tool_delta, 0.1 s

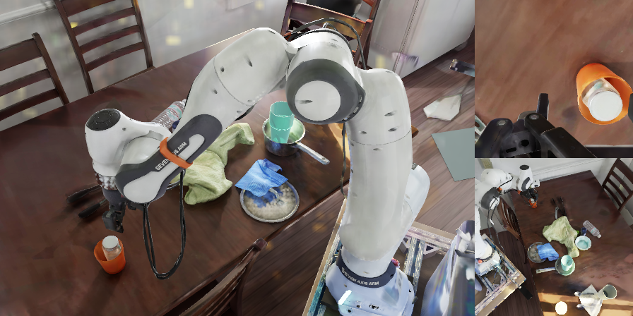R -281 878 618, -5 100 0, -26 -1 -96, 72. Camera 1060, 1 72 69, 100 -1 0

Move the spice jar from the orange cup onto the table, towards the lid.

R458542515500505501503
